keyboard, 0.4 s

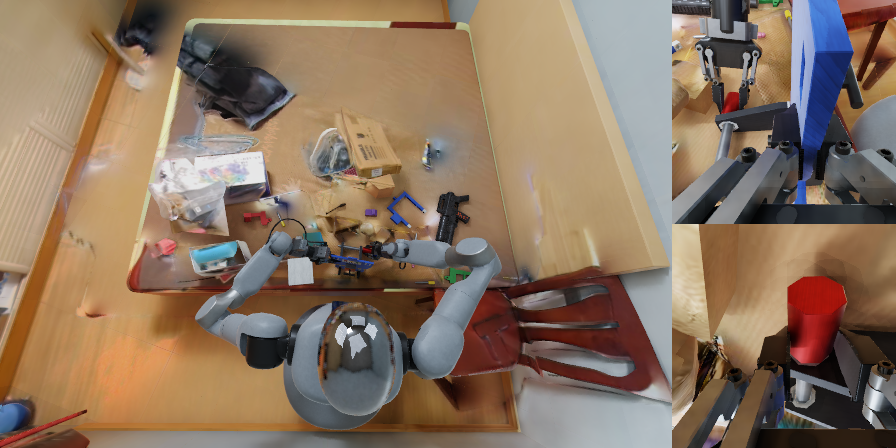R 165 1428 338, -43 88 21, -18 14 -97, 30. L 31 1269 254, 85 50 -15, -18 1 -98, 8. Camera 1454, 1 95 32, 100 -1 0

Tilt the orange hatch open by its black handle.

R> a1 r1 w1 z13 L> x8
